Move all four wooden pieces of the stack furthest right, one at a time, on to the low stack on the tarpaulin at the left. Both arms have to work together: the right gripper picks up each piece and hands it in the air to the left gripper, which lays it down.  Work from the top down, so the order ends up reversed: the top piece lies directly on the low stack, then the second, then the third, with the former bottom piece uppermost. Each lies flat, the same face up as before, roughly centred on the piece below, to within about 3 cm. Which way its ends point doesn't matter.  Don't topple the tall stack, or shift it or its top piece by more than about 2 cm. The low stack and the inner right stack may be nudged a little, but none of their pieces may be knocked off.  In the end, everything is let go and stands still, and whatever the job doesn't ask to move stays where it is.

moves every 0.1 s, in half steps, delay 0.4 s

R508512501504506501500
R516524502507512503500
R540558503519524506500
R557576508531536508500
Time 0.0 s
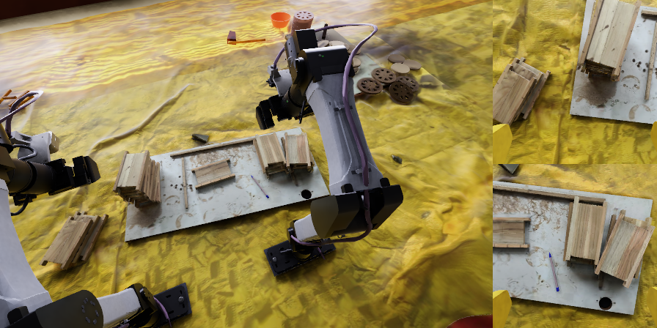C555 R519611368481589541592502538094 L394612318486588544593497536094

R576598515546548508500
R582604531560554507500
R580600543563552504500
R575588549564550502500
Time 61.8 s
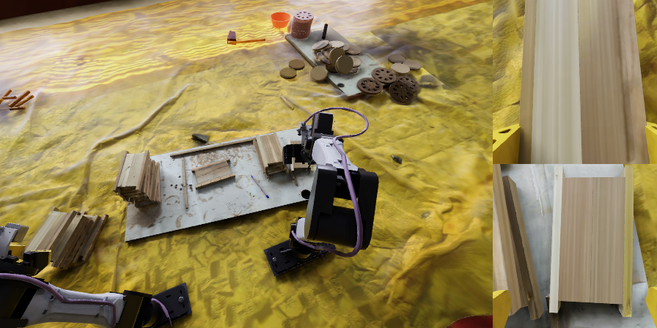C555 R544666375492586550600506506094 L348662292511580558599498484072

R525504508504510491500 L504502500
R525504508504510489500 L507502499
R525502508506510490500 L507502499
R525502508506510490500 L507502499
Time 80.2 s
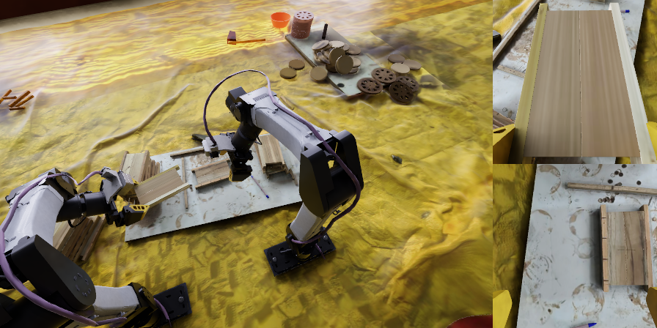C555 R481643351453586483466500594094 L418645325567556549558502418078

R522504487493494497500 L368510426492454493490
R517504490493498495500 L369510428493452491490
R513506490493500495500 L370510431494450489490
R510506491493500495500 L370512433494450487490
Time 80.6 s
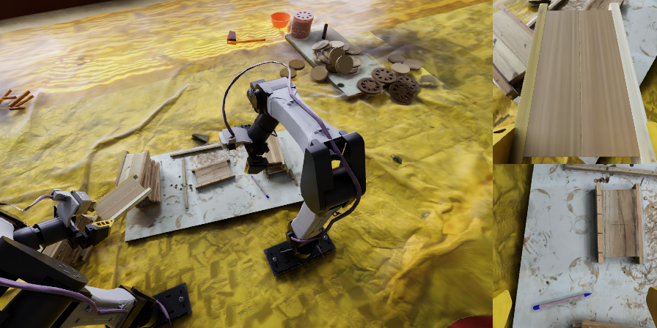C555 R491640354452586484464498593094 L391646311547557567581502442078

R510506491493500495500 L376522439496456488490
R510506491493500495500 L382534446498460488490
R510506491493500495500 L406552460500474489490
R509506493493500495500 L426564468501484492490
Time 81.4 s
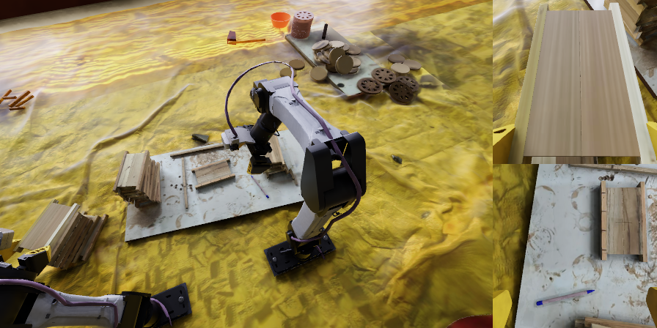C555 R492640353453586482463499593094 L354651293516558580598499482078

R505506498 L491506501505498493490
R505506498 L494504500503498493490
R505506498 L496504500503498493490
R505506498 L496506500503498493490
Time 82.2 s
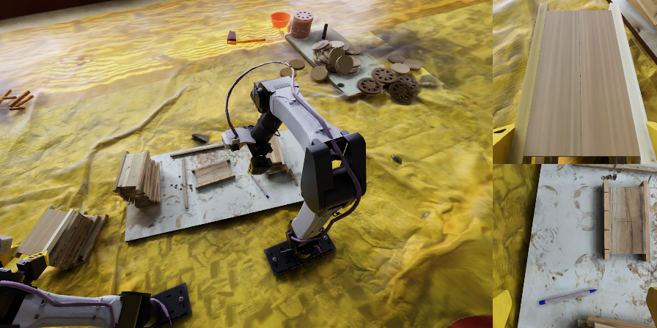C555 R492640353453586482463500593094 L349657292514558580599499483078

R504506501 L498506499504498491490
R504506501 L498506499504498491490
R502506501 L500504500503498493490
R502506501 L503500499503498493490
R502506501 L503496499
R502506501 L503496499
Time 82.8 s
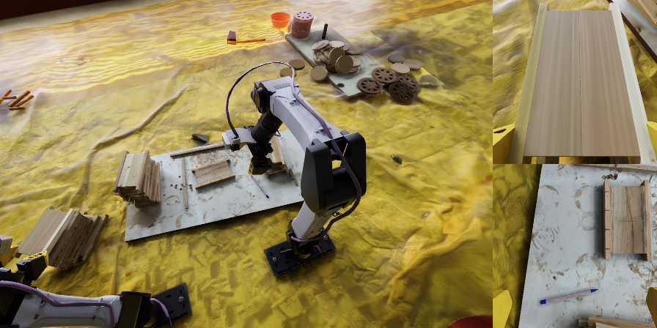C555 R493640353453586481463500593094 L349657292514558580599499483078

R502506501
R502504501
hold
hold
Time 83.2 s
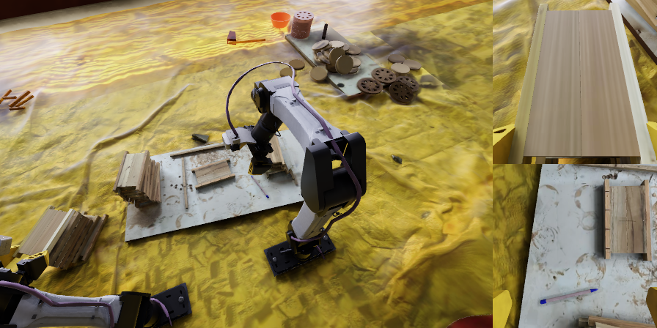C555 R493640353453587481463500593094 L349658292515557581599498484078

hold
hold
hold
hold
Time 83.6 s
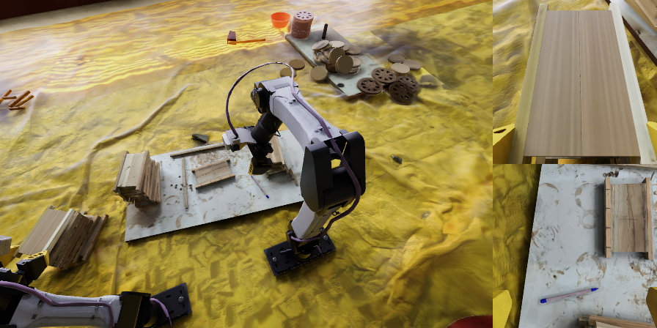C555 R493641353454587481463501593094 L349658292515557581599497484078

hold
L498508499
L498514499
L498520499
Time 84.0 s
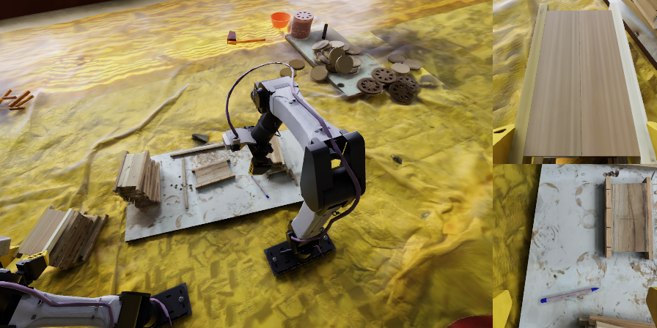C555 R493641353454587481463501593094 L349658292515556581599496484078

L498522499
L498526499
L501522498
L501524498
L501526498
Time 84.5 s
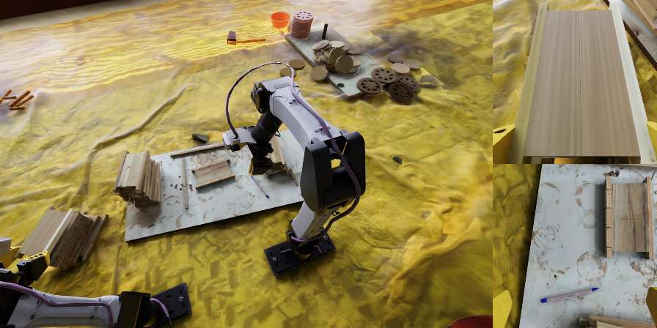C555 R493641353454587481463501593094 L349659292516556581599495484078

L502522501
L502518501
L502514501
L502512501
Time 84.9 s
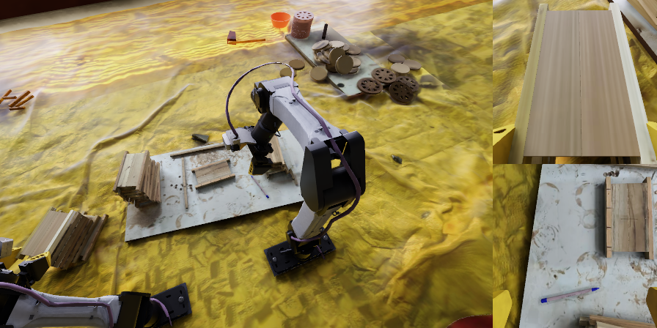C555 R493641353454587481463501593094 L349661291516556581599495485078

L504512500
L504510500
L504510500
L504510500
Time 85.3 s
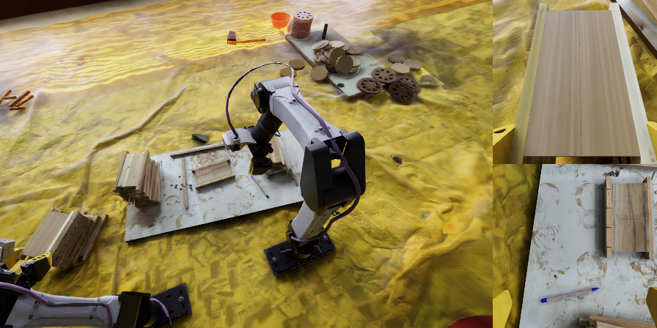C555 R493641353454587481463501593094 L348662291515556581599495485078

L504510500
L504510500
L502508501
L500506500
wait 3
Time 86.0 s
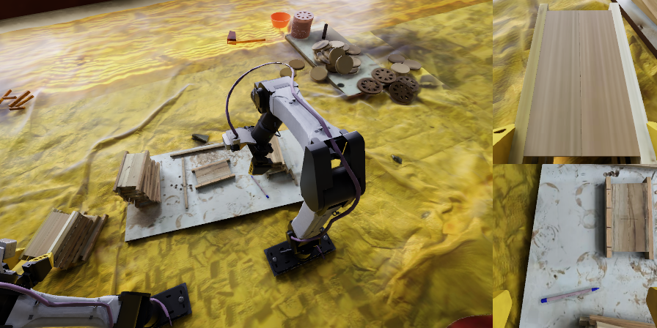C555 R493641353454587481463501593094 L349663291516556581599495485078

L500502500499502502517
L500502500499502502517
L500502500499502502516
hold
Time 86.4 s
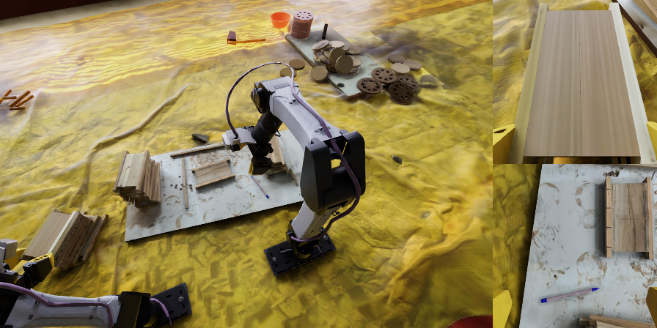C555 R493641353454587481463501593094 L349663292515556582599495485078

hold
hold
L500494496
L499484493
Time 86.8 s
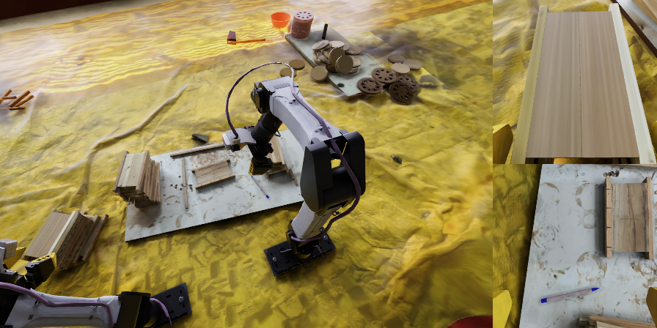C555 R493641353454587481463501593094 L349663292515555582599495485093

L498460484
L495434474
L497422464
L503422460
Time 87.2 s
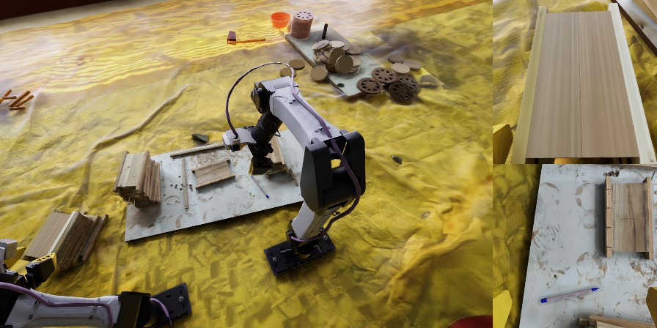C555 R493641353454587481463501593094 L349663292515555582599496484093

L512440466496502494500
L517458474496502494500
L520478487494504493500
L518486492494504493500
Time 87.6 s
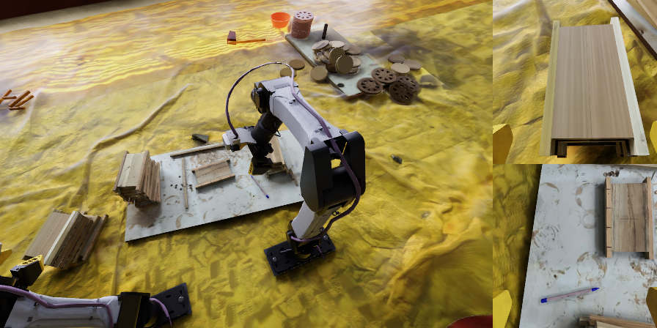C555 R493641353454587481463501593094 L346655288513555583599499485093

L513488494493504495500
L509490493494504498500
L507492494494502498500
L507494494494502498500
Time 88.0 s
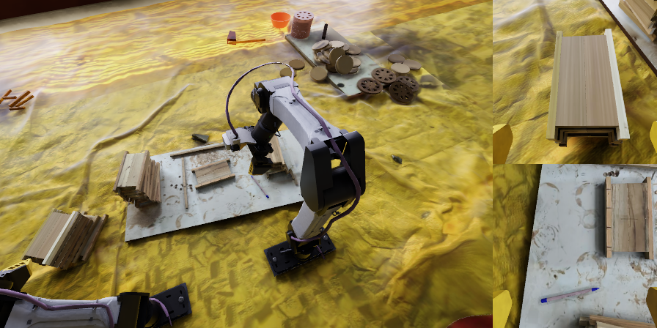C555 R493641353454587481463501593094 L346650285514554583599498485093

L507494494493502497500
L507494494493502497500
L507494494493502497500
L507494494494502498500
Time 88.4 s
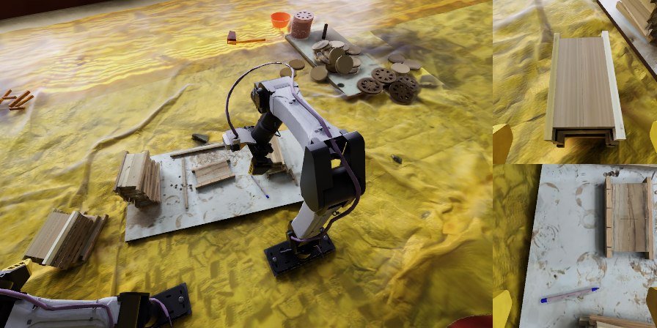C555 R493641353454587481463501593094 L347649285514554583599498485093

L507494494494502498500
L507494494
L506496496
L504496495
L504496495
L504496495
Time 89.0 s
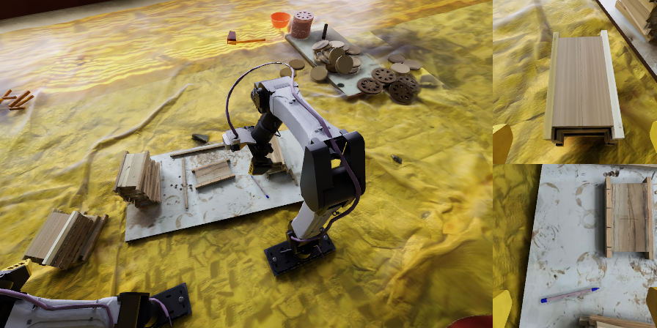C555 R493641353454587481463501593094 L347649285514554583599497485093

L504496495
L504496495
L504496495
L503496497
L503496497
L503496499
L501496498
